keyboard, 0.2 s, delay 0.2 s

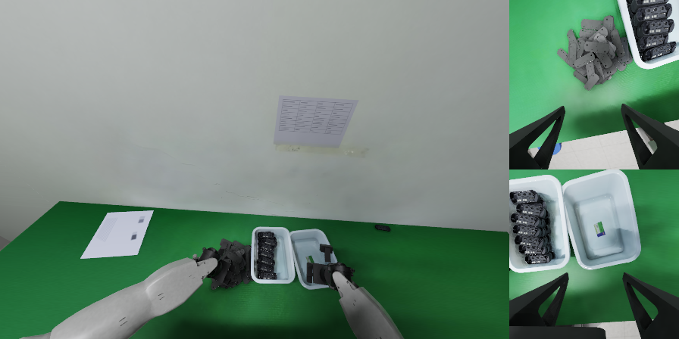R 283 778 259, 5 93 36, 99 0 -15, 89. L -136 771 266, 0 97 22, 92 8 -37, 89. Base. Camera 985, 1 65 76, 100 -2 0

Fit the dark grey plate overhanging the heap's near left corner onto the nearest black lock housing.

L> x1 B 1 0 0.0
